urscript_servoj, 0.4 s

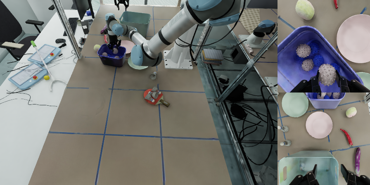R joints 63 -57 110 -119 128 -44, 558 -346 316, 0 -1 -100, 98 -19 0, 70. L joints -42 -152 -63 -92 -119 -4, 608 34 129, 0 0 -100, -81 -58 0, 47. Camera 369 1119 988, 0 -58 -82, -100 -2 1
servoj([1.1037, -0.9962, 1.9156, -2.0761, 2.2358, -0.7606]) # right
rq_move(50) # right
servoj([-0.7382, -2.6611, -1.0993, -1.5983, -2.0701, -0.0710]) # left
rq_move(119) # left

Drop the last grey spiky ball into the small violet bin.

rq_move(51) # right
servoj([-0.7508, -2.6591, -1.1333, -1.5609, -2.0780, -0.0782]) # left
rq_move(51) # left
